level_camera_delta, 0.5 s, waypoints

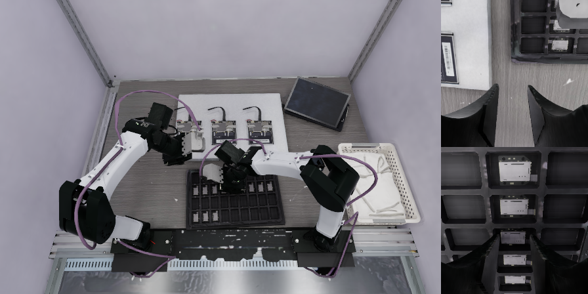R 20 941 361, -39 92 -2, -4 0 100, 33. L -151 819 426, 53 84 13, 6 11 -99, 33. Camera 963, -2 87 50, 100 2 0

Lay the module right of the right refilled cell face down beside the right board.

R496479502503500505499 L500500500501500501499
